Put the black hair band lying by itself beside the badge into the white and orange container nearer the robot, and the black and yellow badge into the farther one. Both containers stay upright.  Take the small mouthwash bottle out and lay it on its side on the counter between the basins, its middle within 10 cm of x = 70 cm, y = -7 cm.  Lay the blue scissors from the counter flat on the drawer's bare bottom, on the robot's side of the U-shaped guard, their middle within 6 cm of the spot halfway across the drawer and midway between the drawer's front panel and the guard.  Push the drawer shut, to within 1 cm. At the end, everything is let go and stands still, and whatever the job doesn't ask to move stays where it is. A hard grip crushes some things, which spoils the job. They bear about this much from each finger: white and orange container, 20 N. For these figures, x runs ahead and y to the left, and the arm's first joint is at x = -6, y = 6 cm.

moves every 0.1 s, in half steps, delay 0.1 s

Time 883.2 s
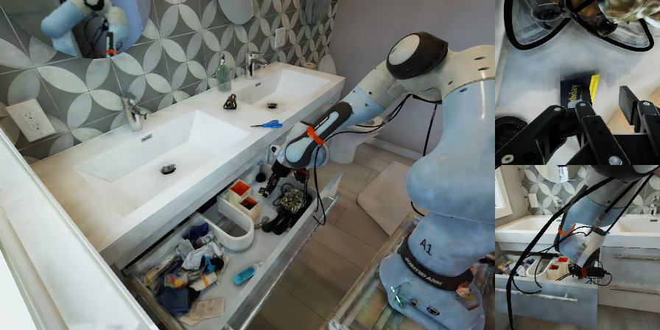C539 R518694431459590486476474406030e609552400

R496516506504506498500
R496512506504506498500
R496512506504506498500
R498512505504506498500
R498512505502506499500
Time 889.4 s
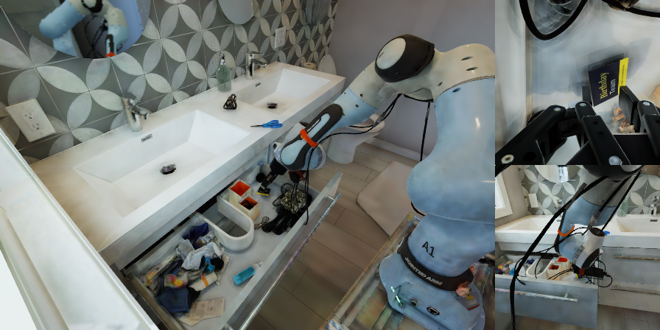C539 R516695440457590498453476415030e602553400

R511508508
R511508508
R511508508
R511508508
R511508508
R511508508
R506508499
R502508490
R502508490500500500470
R502506490500500500470
R504504491500500500473
R504502491500500500481
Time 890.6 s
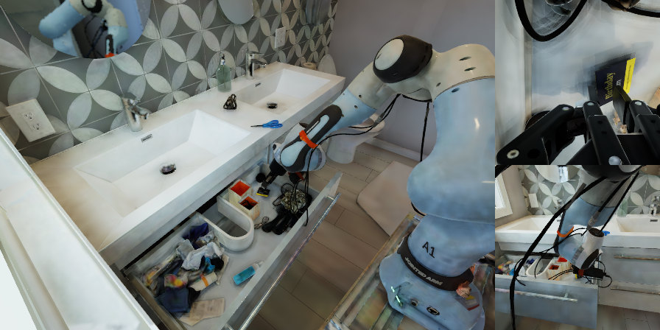C539 R516696441457590499453477415012e602553400

R504504489497500499488
R505504488497498499490
R504488485497498499490
R502472481497498499490
R503454479
R501438475
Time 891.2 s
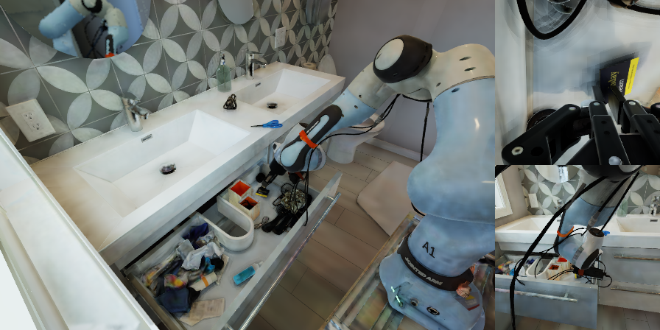C539 R516695441457590499452477415008e601551399

R501408470510496497492
R502384463520496495495
R501344457538494490500
R504316451551494486500
R475320428550494484500
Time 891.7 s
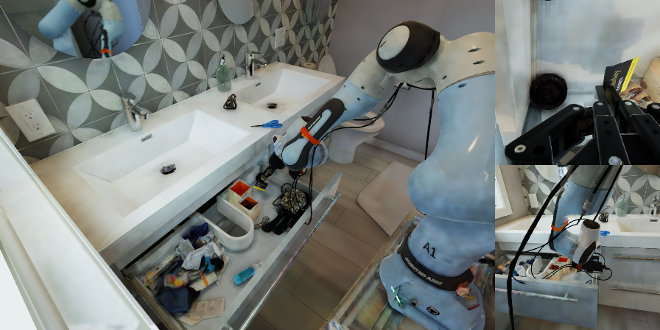C539 R514681443457589514453491412003e594540392

R446334406542496486496
R428380397526498489496
R424426397512500492497
R444470414
R462498434
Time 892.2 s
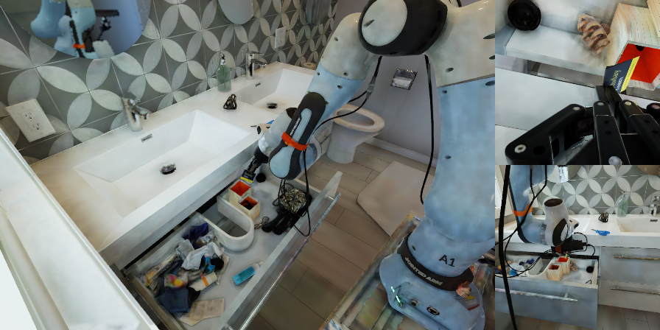C539 R497661430461587530455511411003e570522372

R479512450
R482514460
R491512469
R497510477
R504508482
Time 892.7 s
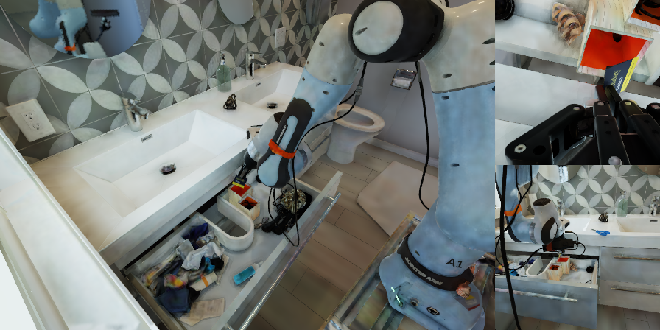C539 R492662425463587531455512412003e563521366

R508508485
R509506482
R505506479
R505506479
R505504479
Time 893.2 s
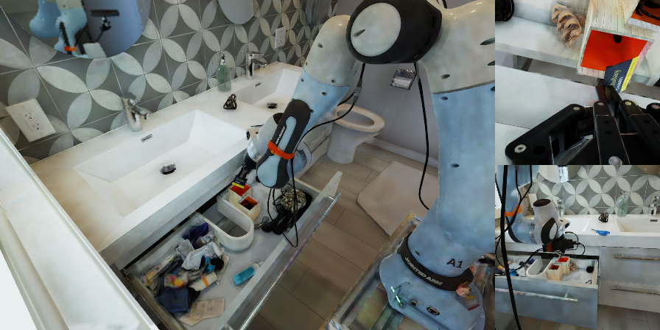C539 R492663425463588531454512412003e562522366

R505500484
R504498489
R503496496
R504494498
R503494501
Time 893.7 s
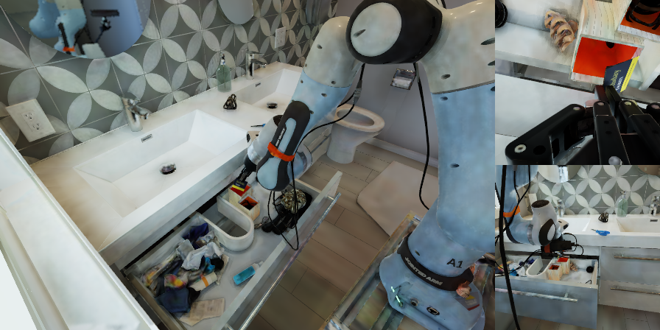C539 R492664423463588530454511412003e562522366

R504494503
R504494503
R503494501
R503494501
R502496499
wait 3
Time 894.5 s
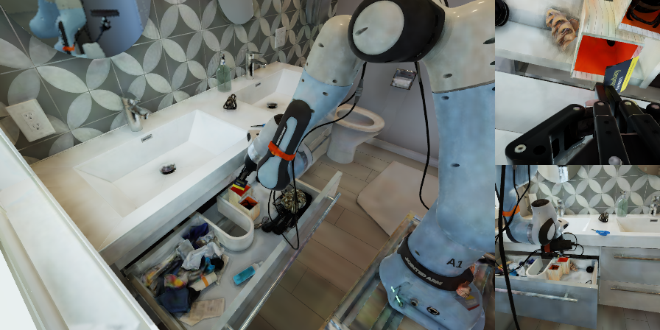C539 R492663423463588530454511412003e562521366

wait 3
R500508504504504503497
R499516507507508505497
R496522511509512509497
R492532511511512508497
R491540509510508506497
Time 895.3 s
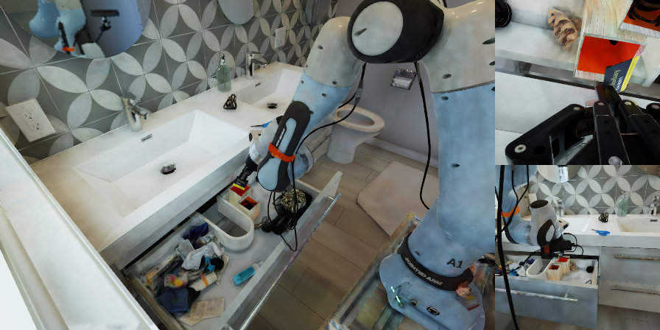C539 R493663424462586534450511414003e561522366

R491544509506506504497
R490544512505504502497
R488540517505504502497
R485540519505502502497
R482540518
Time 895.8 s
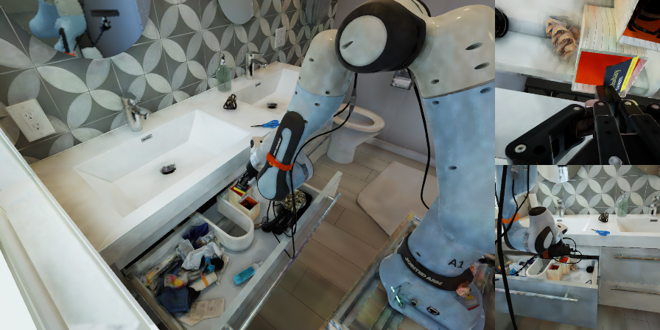C539 R494668423462586535449512415003e558526367

R484544517
R483546515503502501497
R487554513
R487560511
R488560508501502497500
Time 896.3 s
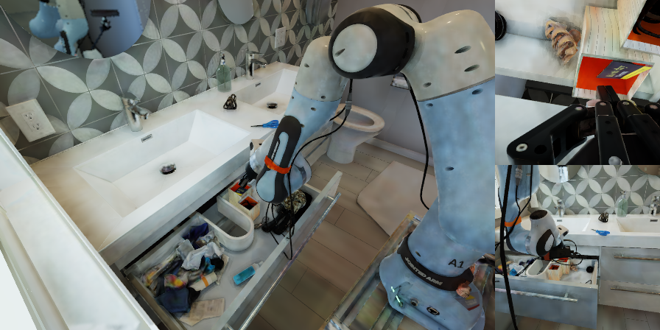C539 R493671424462586535448512415000e557529369

R486554512
R500500500500500500500
R500500500
R500496500
hold
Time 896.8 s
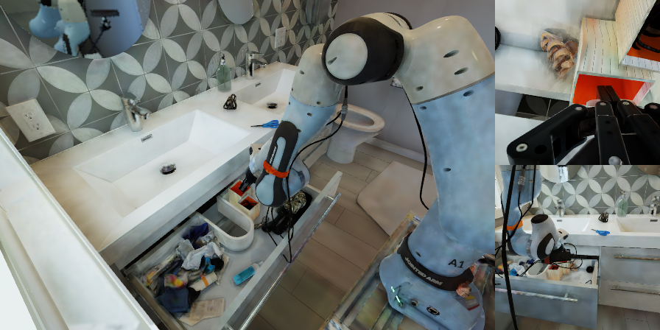C539 R493675423463586534449512415000e555532370

hold
hold
hold
hold
hold
hold
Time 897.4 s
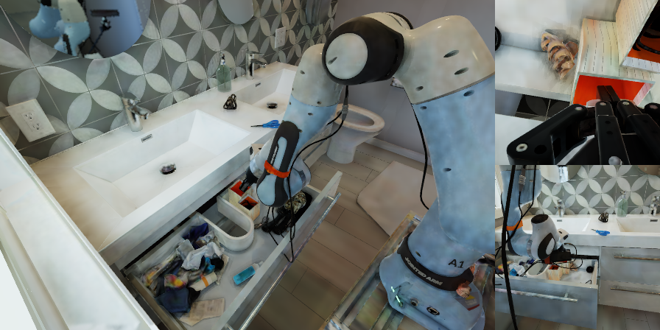C539 R494675423463586534449511415000e555532370

hold
hold
hold
hold
hold
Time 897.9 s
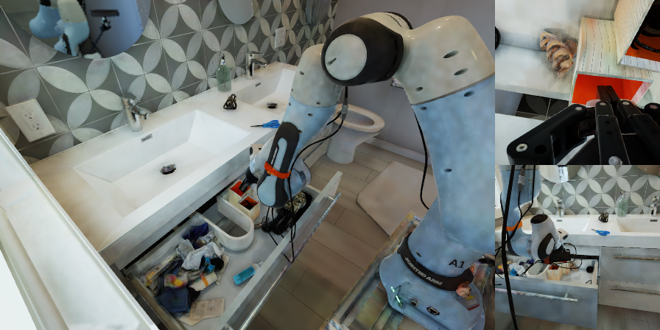C539 R493675423463586534448511415000e555531369

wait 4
R505480497
R510460493
R522438478498494496500
R532420466496486493500
R551410428493466481514
R568404399490450471511
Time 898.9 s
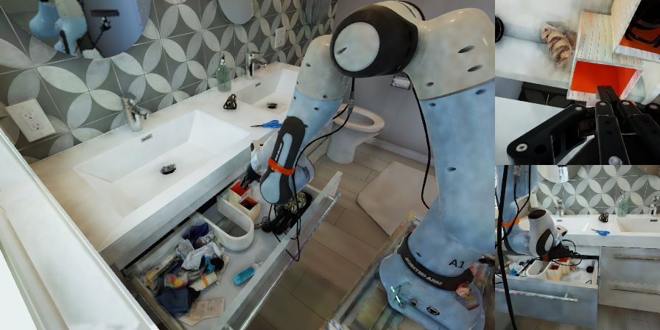C539 R495668419462587532454512412002e560524365

R559422363487440466516
R546440341489434465508
R527464326491432464513
R514482323492432466507
R504492326492432466513
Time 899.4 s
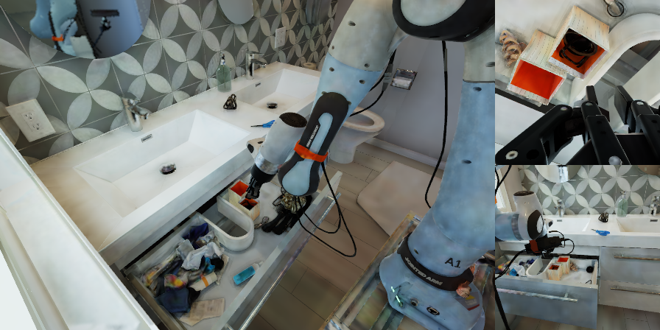C539 R500659390472595511493510401026e571510355

R502494334493432468507
R500504343493430468516
R499512351493428468511
R496548372492426466510
R490580391492424466500
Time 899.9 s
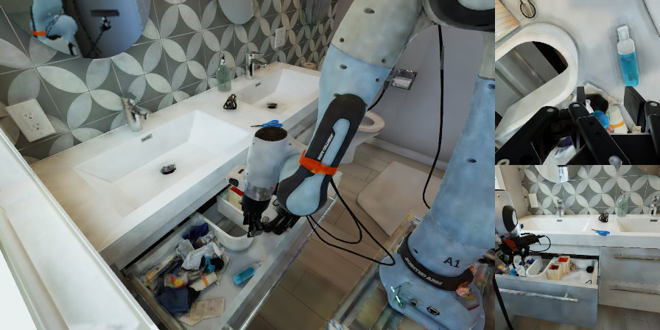C539 R501662356491600497536501407042e570508349

R481604422490432471500
R474622444487442475500
R474612470487456479500
R475594486490466485500
R474562497493478490500
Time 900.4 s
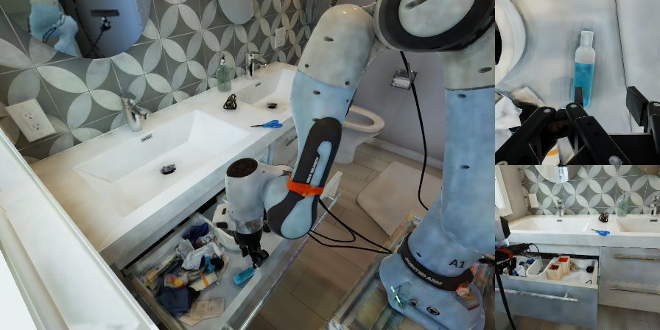C539 R501678344509599492564489424044e559516354

R479536502497486495500
R479516506499490498500
R479506508499490498500
R481502507500492500500
R483502506500492500500
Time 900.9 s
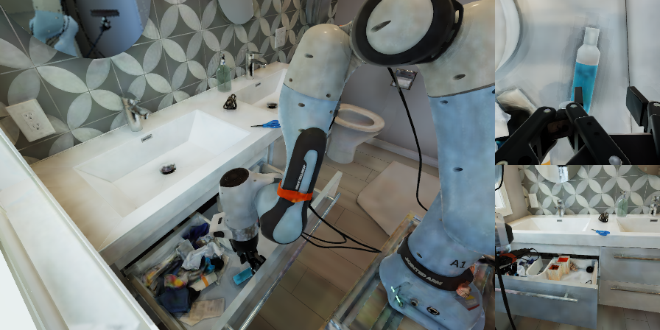C539 R500683343511599491567486427044e554522357

R486502503
R491504500
R495504498
hold
hold
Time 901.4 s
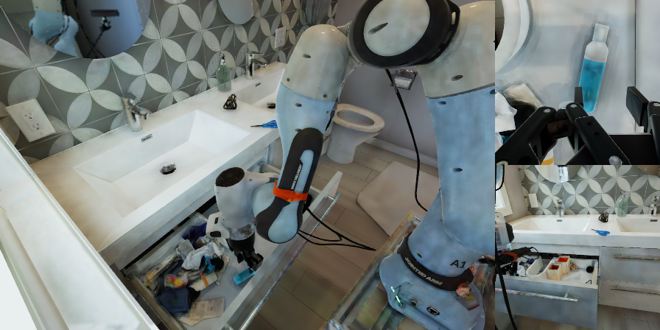C539 R498683344511599492569486429044e554522357

hold
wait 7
R498514501496510497500
R496530500495518494500
R496548500495518494500
R497562499495516494500
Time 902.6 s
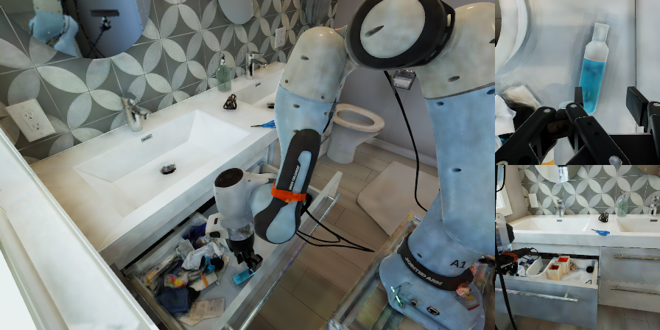C539 R498685344512599490566485427044e552525358

R499568498496512496500
R499566498497508499500
R495554498500506500500
R492544497
R491528500502506504500
